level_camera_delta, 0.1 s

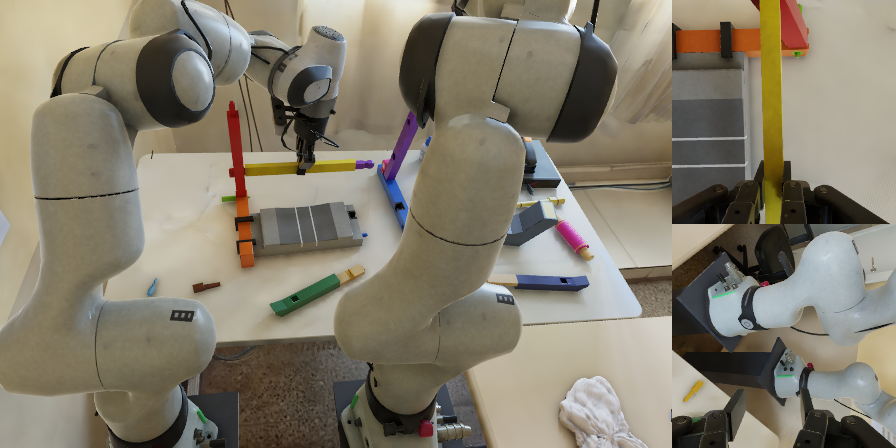R 239 554 641, -44 48 -76, -34 -87 -35, 49. L -33 793 901, -15 99 -2, -18 -1 98, 15. Camera 922, 5 74 67, 100 -7 0

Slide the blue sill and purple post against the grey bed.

R500500500500500500499 L498499500500500500485
